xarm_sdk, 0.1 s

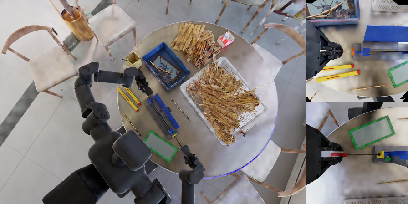R 304 -289 86, 2 13 -99, 100 -9 1, 20. L 361 312 94, -2 -17 -99, -100 10 0, 4. Camera 182 -24 1450, 13 16 -98, 78 -62 0
right.set_servo_cartesian([304.0, -288.7, 85.7, 179.3, -7.4, 85.1])
right.set_gripper_position(158)
left.set_servo_cartesian([361.1, 312.1, 93.7, 179.9, -9.8, -95.7])
left.set_gripper_position(32)

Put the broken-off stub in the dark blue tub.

right.set_servo_cartesian([297.3, -329.0, 80.7, 179.9, -6.6, 84.4])
right.set_gripper_position(119)
left.set_servo_cartesian([361.1, 312.0, 93.8, 179.9, -9.8, -95.7])
left.set_gripper_position(0)
